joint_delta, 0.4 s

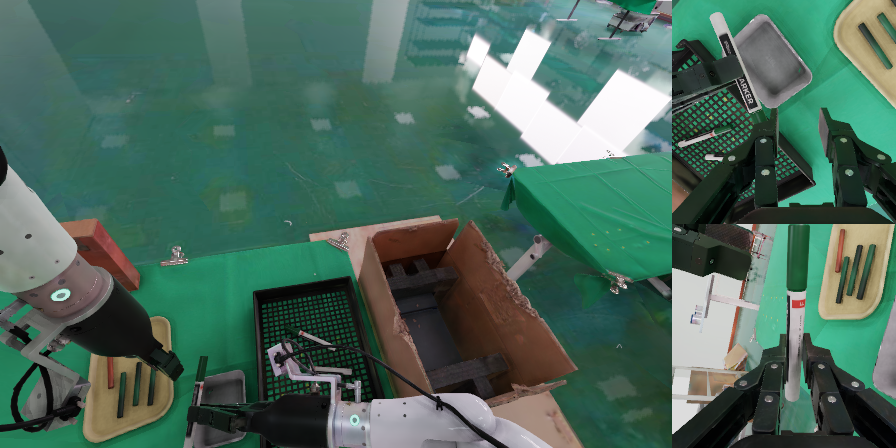R joints 42 -62 -48 58 -45 -48 40, 342 109 179, 27 92 -29, 23 -35 -91, 13. L joints -116 72 98 -62 80 83 84, 406 150 233, -5 -6 -100, 58 81 -8, 33. Camera 221 -57 778, 63 -18 -75, -19 -98 7

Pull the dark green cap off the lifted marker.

R365404588501574548432487 L500500500500500500500499
